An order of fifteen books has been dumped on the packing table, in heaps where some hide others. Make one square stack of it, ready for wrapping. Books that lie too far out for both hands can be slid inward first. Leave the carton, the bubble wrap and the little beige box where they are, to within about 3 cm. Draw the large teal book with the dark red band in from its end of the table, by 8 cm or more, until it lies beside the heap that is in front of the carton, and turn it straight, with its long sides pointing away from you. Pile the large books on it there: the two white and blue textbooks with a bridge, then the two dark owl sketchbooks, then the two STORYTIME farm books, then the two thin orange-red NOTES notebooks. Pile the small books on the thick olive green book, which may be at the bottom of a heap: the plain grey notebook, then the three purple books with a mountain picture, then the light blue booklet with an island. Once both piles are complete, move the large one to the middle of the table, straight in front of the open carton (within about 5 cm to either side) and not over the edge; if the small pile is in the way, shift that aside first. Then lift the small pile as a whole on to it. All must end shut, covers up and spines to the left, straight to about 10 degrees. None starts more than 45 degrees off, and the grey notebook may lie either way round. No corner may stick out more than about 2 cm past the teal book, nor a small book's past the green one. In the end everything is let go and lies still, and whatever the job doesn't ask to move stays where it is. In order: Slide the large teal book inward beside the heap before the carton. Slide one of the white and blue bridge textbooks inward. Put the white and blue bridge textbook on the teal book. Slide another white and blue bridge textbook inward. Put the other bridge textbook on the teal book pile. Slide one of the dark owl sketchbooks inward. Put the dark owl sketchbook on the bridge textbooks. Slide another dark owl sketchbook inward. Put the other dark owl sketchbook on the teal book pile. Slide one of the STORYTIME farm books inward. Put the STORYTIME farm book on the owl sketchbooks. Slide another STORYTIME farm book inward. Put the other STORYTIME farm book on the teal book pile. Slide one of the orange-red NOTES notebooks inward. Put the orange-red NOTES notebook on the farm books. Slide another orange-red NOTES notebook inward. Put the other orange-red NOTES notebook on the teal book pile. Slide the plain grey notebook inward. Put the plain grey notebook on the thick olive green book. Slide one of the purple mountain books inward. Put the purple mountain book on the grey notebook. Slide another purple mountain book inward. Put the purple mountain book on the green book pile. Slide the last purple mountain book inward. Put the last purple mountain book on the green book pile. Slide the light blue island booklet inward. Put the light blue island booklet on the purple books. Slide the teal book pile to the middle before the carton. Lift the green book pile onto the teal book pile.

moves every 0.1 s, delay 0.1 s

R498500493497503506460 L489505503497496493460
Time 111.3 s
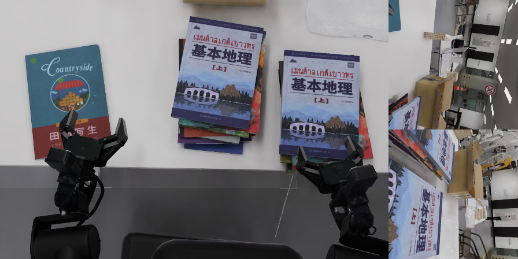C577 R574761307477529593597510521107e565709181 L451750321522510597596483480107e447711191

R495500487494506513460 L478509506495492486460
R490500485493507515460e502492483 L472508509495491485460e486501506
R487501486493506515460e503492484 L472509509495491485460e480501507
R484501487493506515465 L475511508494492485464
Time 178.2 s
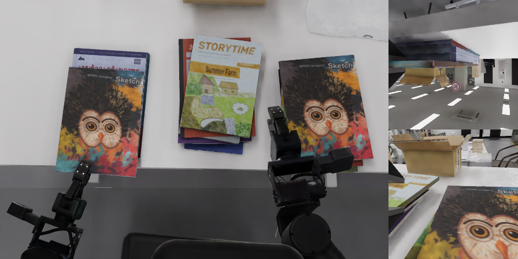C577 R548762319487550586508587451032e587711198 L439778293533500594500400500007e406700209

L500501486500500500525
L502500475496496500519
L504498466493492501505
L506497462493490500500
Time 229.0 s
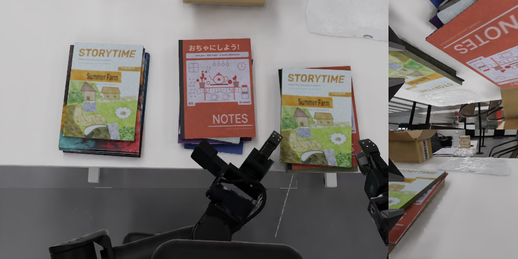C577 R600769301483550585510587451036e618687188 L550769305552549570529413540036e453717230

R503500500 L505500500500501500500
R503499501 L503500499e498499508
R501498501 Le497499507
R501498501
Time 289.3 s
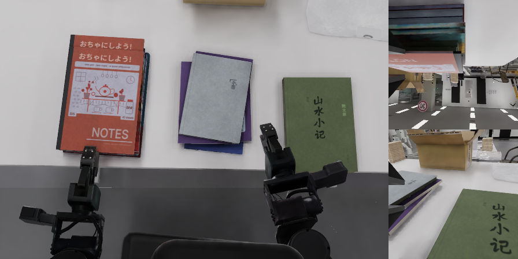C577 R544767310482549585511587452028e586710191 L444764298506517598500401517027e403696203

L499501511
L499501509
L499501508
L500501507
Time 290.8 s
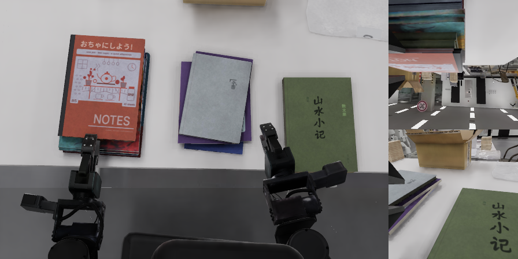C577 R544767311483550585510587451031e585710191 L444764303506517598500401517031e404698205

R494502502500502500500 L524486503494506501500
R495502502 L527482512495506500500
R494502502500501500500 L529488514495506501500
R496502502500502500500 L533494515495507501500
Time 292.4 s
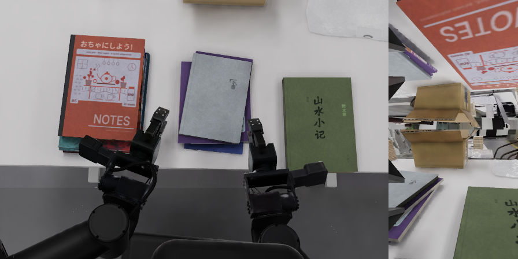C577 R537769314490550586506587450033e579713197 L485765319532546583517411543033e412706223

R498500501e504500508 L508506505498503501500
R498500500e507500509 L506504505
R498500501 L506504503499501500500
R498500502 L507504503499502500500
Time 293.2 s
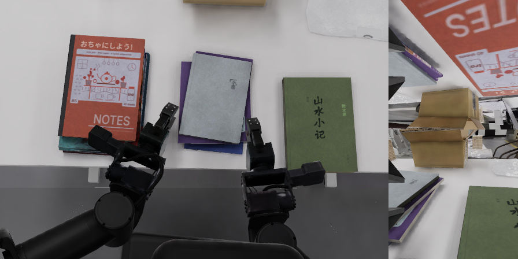C577 R536769314491550586505587450033e579713199 L489769322535549580519413545033e415707227

L502501499
L502501499
hold
hold
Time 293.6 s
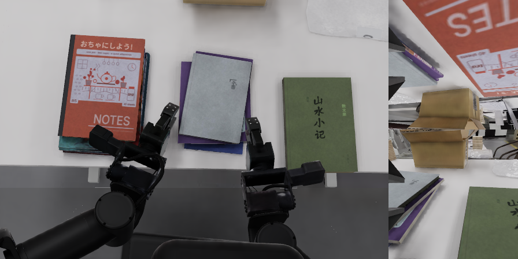C577 R536769314491550586505587450033e579713199 L490769322535549580519413545033e416708228

hold
R500509501 L501509500
R501519501 L502519501
R496513501 L506513500
R492503502 L509503499
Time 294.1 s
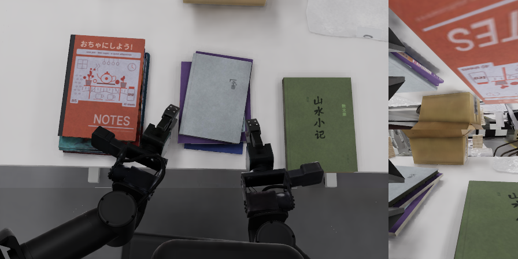C577 R536774314491550586506587450033e578714200 L490774322536549579519413545033e418709228

R489498502 L509499499
R490499501 L508500499
R494500497e505500506 L506500495
R495500493e510499504 L505500490499499500500
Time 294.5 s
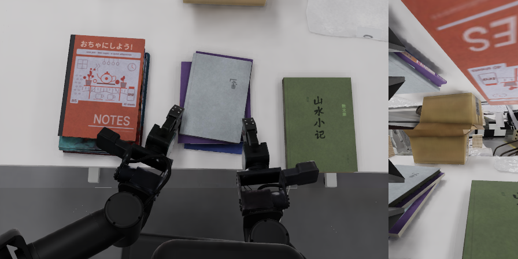C577 R534774315492550586505587450033e577714201 L493774322535549580520413545033e420710228

R496499484500495500500 L506500477499497499500
R498499476500494501500 L508500467499496499500
R500500471500494501500 L510502461499497499500
R499501470499494501500 L510502461499496499500
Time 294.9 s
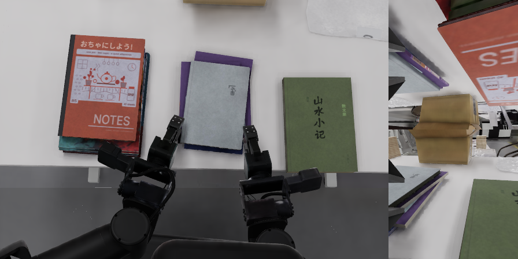C577 R535773309488549586508587452033e583712199 L493773314530549582518413546033e421711222

R499502470499494500500 L510502461499496499500e512503469
R500502470499494500500 L510502461499496498500e512502468
R497501473499494501500 L507503466498496498500
R496501477499495501500 L507502473498497499500
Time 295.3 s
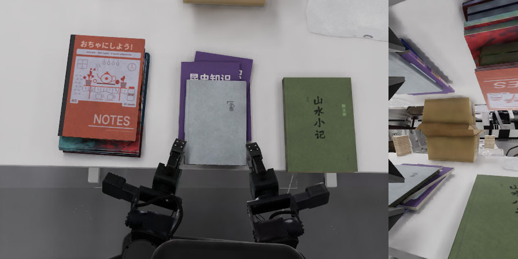C577 R536773299482549585512587452033e590709193 L494774301524549584514413547033e424711212

R496501486499497501500 L506501484
R495501493 L506501492
R501499497 L497499497
R509498497 L490498497
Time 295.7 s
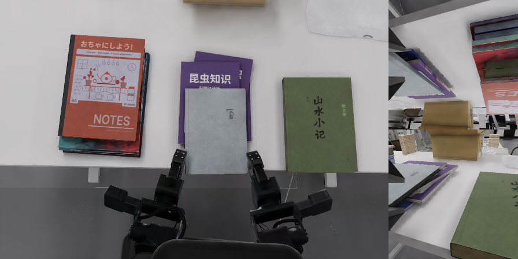C577 R537774295480550584513587452033e592707190 L495774296523550584513413548033e425711209

R508502495507499503500 L488492510500503500500
R504505493514500504500 L490485524501504500500
R501512488514500504500e485503488 L491484535502504500500
R500510489515500505500e482505491 L492488537501504500500
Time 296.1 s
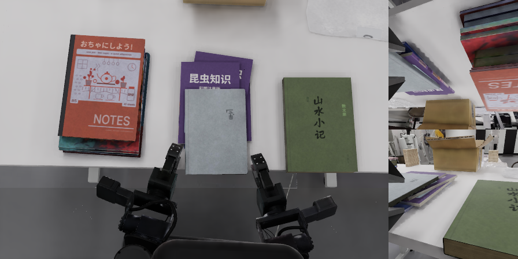C577 R539773294477535591510594466033e593706189 L492771300527550582514414548033e420709212

R502511489514501505500 L491491539501505501500
R502511490514501505500 L491491540502505501500
R501510492515500505500 L489493540502504501500e495498518
R501509493516500504500 L490494539501504500500e497498517
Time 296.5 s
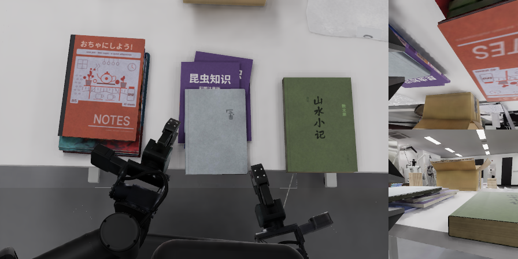C577 R539776289475511596502599489033e585709188 L490768315534550580518414547033e416708221

R486507498508501502500 L491497524
R473504502 L494497511
R469499503
R483500501
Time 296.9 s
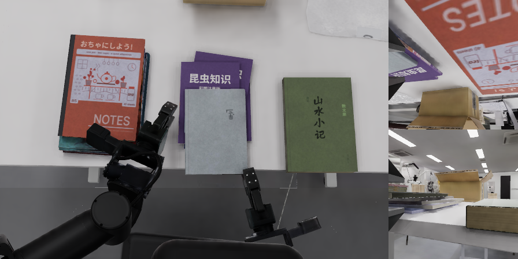C577 R533778288476500597500600500033e577712192 L489768323536550579519413546033e416708225

R486500501
R486500501
R484500501
R487500501
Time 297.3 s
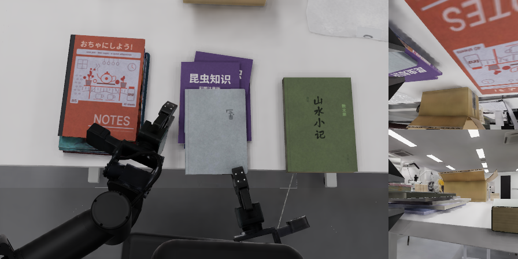C577 R527778289476500597500600500033e573713193 L489768323536550579519413546033e416708225

R490500501e499502508
R491500501e501502508
R490499501
R491499500
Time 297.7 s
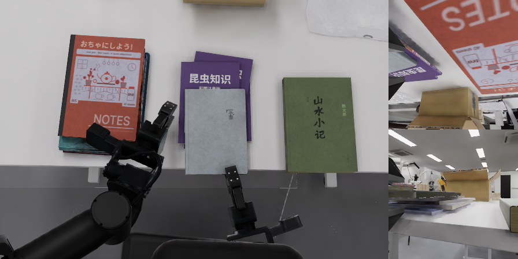C577 R523778289476500597500600500033e572714195 L488767323536550579519413546033e416708225

R491499500
R494500500
R497500501
hold
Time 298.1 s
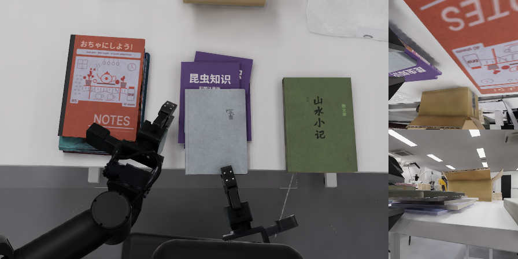C577 R521779289476500597500600500033e570714196 L488767323536550579519413546033e416708225

hold
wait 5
R500500500500500500467
R500500500500500500467
R500500500500500500479
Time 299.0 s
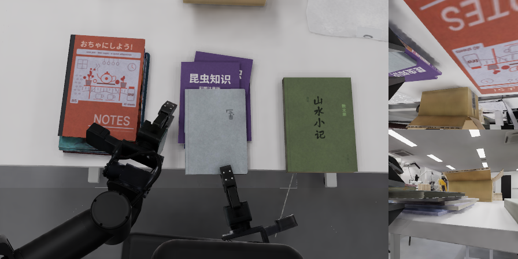C577 R521778290476500597500600500021e570714196 L488767323536550579519413546033e416708225

R500500500500500500494
R500500500500500500494
R500500500500500500494
R500499500
R500498500
R515495499
R530492499
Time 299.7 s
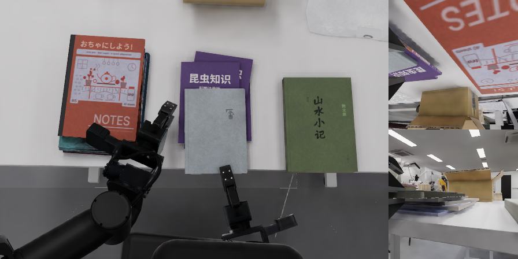C577 R521778290475500597500600500007e571714195 L488767323536550579519413546033e416708225

R538491499
R536490499
R536491499
R537491499
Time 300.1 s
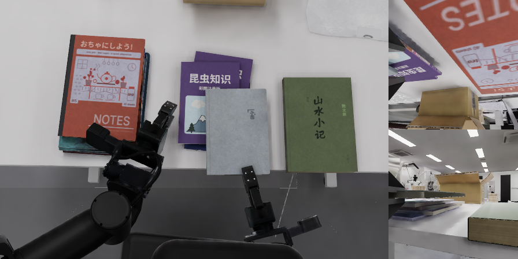C577 R534775289476501597500600499007e581711192 L488767323536550579519413546033e416708225

R537492499
R536492499
R536492500
R537493500
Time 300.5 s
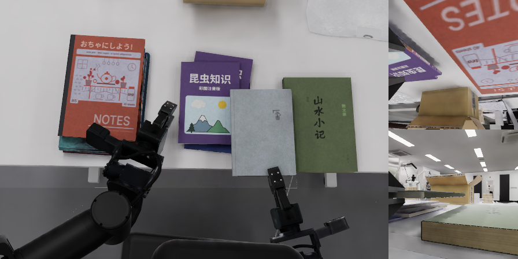C577 R550773288476501597500600499007e593707190 L488767323536550579519413546033e416708225

R537495499
R537495499
R536498500
R537500500
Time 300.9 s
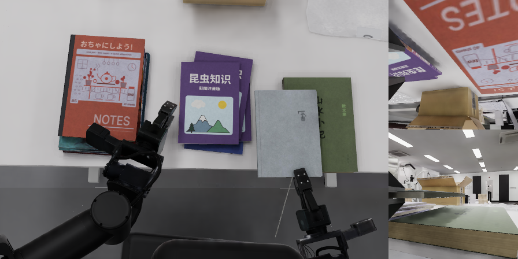C577 R565771287476501597500600499007e601702189 L488767323536550579519413546033e416708225

R536502500
R523500501e504497498
R518503501e499501500
R518508499
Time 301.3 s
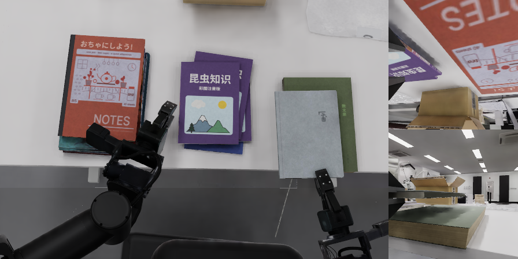C577 R576772287475500597500600500007e605700190 L488767323536550579519413546033e416708225

R519509500
R515505503
R512503503
R509502502
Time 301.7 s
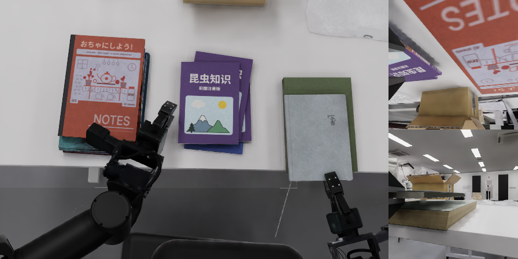C577 R583776286475501597500600499007e605701192 L488767323536550579519413546033e416708225

R507502502
R506501502
R503502502
R501504501
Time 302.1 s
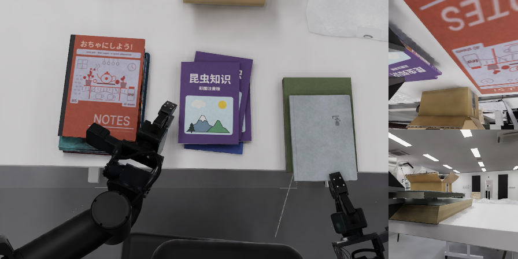C577 R585778286476501597500600499007e605701193 L488767323536550579519413546033e416708225

R500505501
R499502502
hold
hold
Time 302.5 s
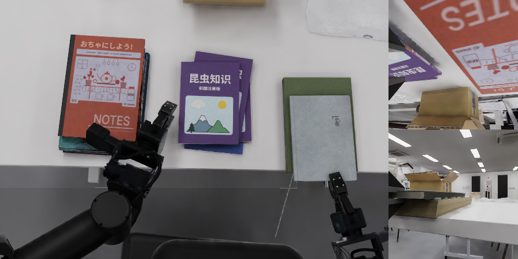C577 R586780286476501597500600500007e603702194 L488767323536550579519413546033e416708225

hold
R500499493501501500527
R501499486501501500527
R498498474496504500521
R497495466493508499505
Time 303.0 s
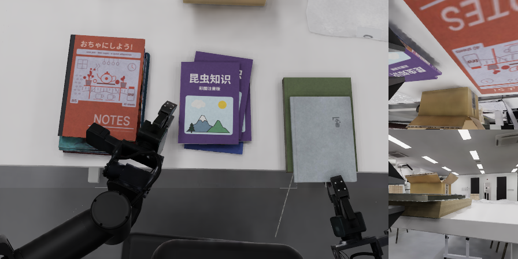C577 R585779283478500597500600500030e603702192 L488767323536550579519413546033e416708225

R496495467493508500500
R495496485493508500500
R495494501493509499500
R493492507494509499500
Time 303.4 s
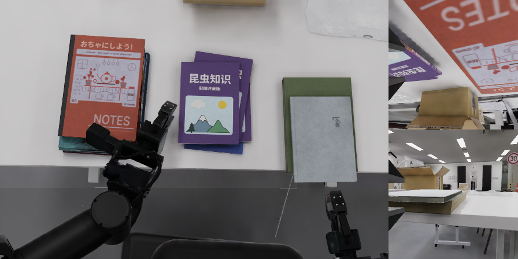C577 R584777275488509599501600491033e604697182 L488767323536550579519413546033e416708225

R492493506493509500500
R494495512496505500500
R496497517e492506502
R500499513e494505502
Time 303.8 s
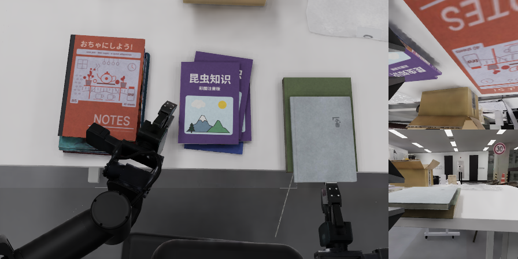C577 R581775280499518598501598482033e602697179 L488767323536550579519413546033e416708225

R502500511
R501502511
R500500513
R499500510
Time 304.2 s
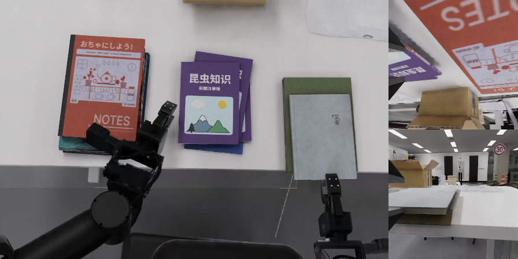C577 R582775285499517599501599483033e600699181 L488767323536550579519413546033e416708225

R499500508
R499501507
R500501507
R500501507
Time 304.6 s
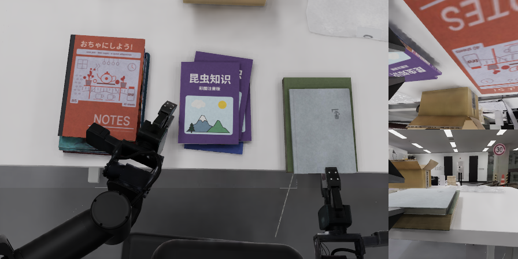C577 R582775288499517599501599483033e600700182 L488767323536550579519413546033e416708225

R500501505
R499501503
R499501500
hold
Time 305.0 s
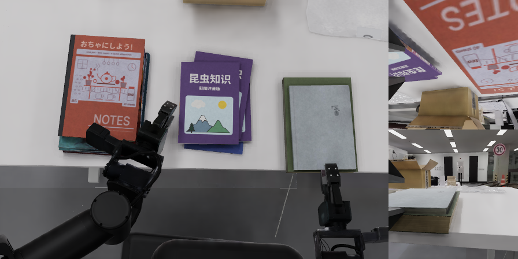C577 R582775290499517599501599483033e600701183 L488767323536550579519413546033e416708225

hold
hold
R501499487500500501489 L500502497500499500488
R501497476500500500489 L500503494500498500488
R488497487497499499492 L501505492500497500492
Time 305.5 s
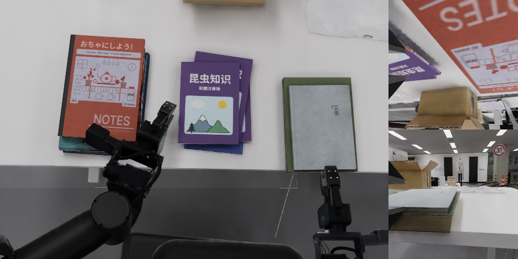C577 R581774287499517599500599483027e600700182 L488767323535549580519413546026e416708224

R474494506494497499500 L502505492
R467491515494496500500 L503505493499498500500
R480492511498497500500 L501503496
R481494511498497500500 L503504494
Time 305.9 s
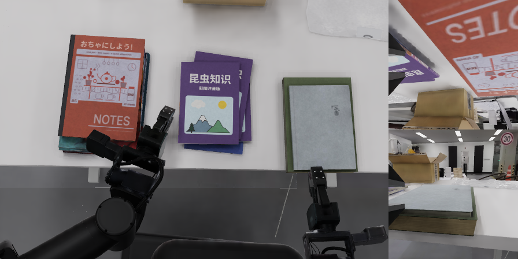C577 R572773288495525597502597476022e600700181 L488769321532549581518413546022e417709223

R474495514495497499500 L501504494500499500500
R467491518495496500500e489509505 L502505493500498500500
R479493512498498501500e492506502 L502504494
R482495512498499500500 L502503494499499500500
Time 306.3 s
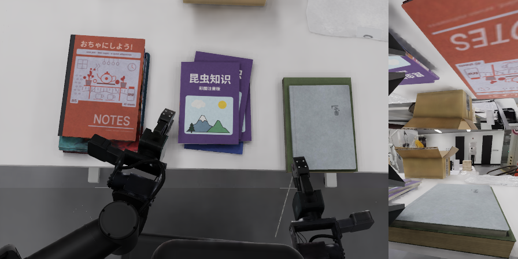C577 R562771293491531595505595469022e598702183 L488770319530549582517413546022e418709221

R474497515495497499500 L501503495499498500500
R466493519495495500500 L503504493
R480494513498497500500 L503503495
R481495514498498500500 L502504495500499500500
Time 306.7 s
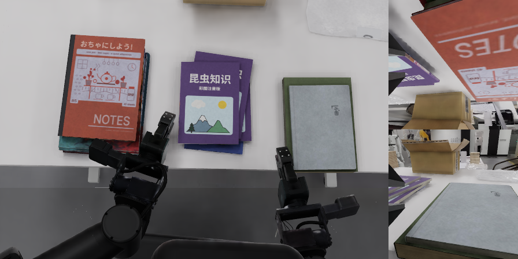C577 R553770299487538592507593463022e595705188 L488771318529550582516413547022e419710220

R474499517495497500500 L501504494500498500500
R471497520496496500500 L502505493499498499500
R482498514498498500500 L502503495
R486501511498498500500e489506507 L502502496500499500500
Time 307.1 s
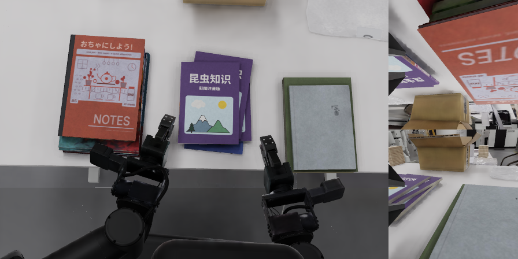C577 R544770305483543589509590458022e592708193 L488772317527549583515413547022e421710219

R486504511497498499500 L501502496
R489502512497499499500 L502503495499499500500
R490501510 L501503496
R492501508499499500500 L502502496
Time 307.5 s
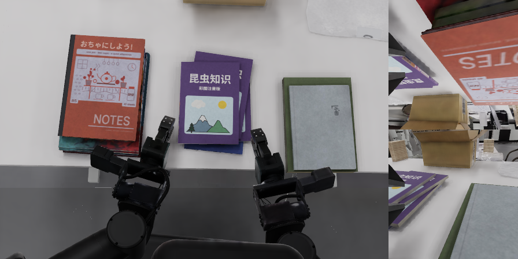C577 R539771309482547586511588454022e588710196 L488772316525549583514413547022e421711218

R493502506 L502502497
R495502505499499500500 L502502497500499500500
R494502504498498500500 L502502497
R494502505 L502502496
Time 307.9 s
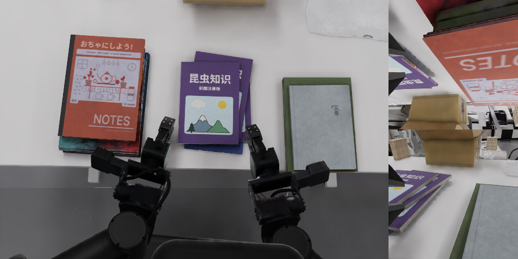C577 R536772312480549585511587453022e586711199 L488772315525550583514413548022e422711218

R495501506 L500501498
R496501503
hold
hold
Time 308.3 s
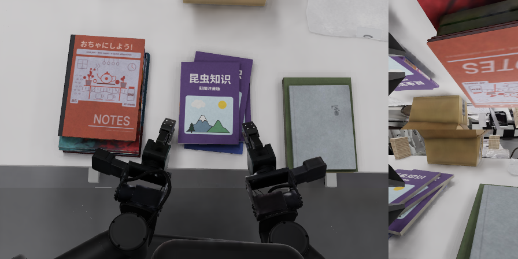C577 R534772313480549585512587452022e585712201 L488773315525550583514413548022e422711218

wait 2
R500509500 L501509499
R500518500 L501518500
R496512500 L505513500
R492502501 L508502501
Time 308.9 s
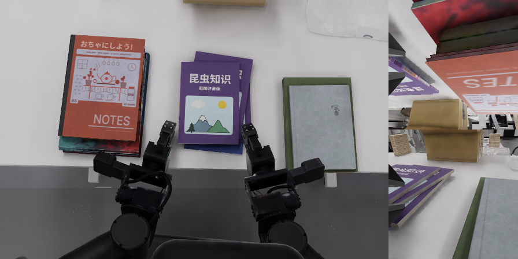C577 R534777313480549585512587452022e584712202 L488777314525550583514413548022e424712218

R490499501 L510499501
R492500500 L509500501
R495500495 L509500497
R496500491 L510499492
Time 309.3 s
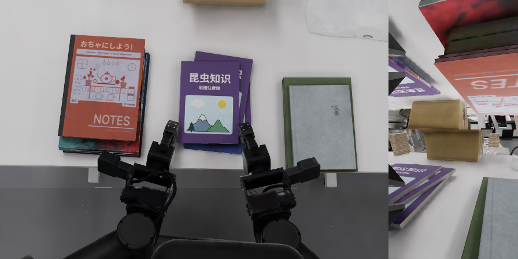C577 R533777314481549585512587452022e582713202 L490777315523550584514413548022e426713217

R501500479 L514499479
R505500469499498501500 L519499469
R507500464 L521500464499500498500
R507499465 L521500464e511500475
